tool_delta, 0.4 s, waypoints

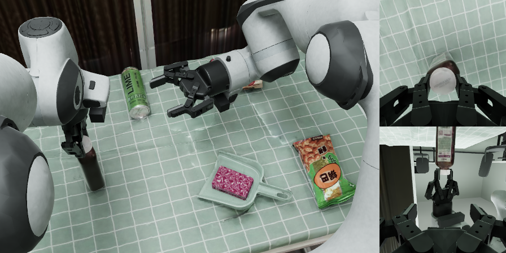R -63 813 664, -89 -1 -46, 46 1 -89, 85. L -237 854 573, 2 100 -2, -1 -2 -100, 38. Camera 1019, 0 81 59, 100 0 0

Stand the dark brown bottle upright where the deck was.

R500500497497501501501 L500501503503498501462
